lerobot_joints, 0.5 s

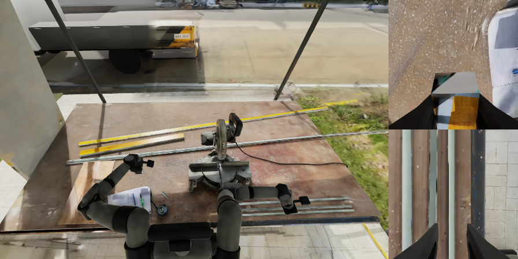R joints -35 -6 97 -96 -45 68 -10, 194 -619 111, -1 -48 -88, -100 2 0, 26. L joints -48 58 -51 -94 -20 23 -76, 486 318 146, 0 9 -100, -100 2 0, 34. Camera -119 -39 1187, 68 -3 -73, -6 -100 -1
{"right_j1.pos": -35.3, "right_j2.pos": -6.3, "right_j3.pos": 97.2, "right_j4.pos": -96.3, "right_j5.pos": -44.6, "right_j6.pos": 68.1, "right_j7.pos": -10.3, "right_grip.pos": 28, "left_j1.pos": -48.1, "left_j2.pos": 57.9, "left_j3.pos": -51.4, "left_j4.pos": -94.4, "left_j5.pos": -19.7, "left_j6.pos": 23.2, "left_j7.pos": -76.3, "left_grip.pos": 38}

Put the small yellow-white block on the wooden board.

{"right_j1.pos": -35.3, "right_j2.pos": -6.3, "right_j3.pos": 97.2, "right_j4.pos": -96.3, "right_j5.pos": -44.6, "right_j6.pos": 68.1, "right_j7.pos": -10.3, "right_grip.pos": 29, "left_j1.pos": -44.1, "left_j2.pos": 66.9, "left_j3.pos": -47.3, "left_j4.pos": -97.0, "left_j5.pos": -14.7, "left_j6.pos": 27.5, "left_j7.pos": -74.4, "left_grip.pos": 31}
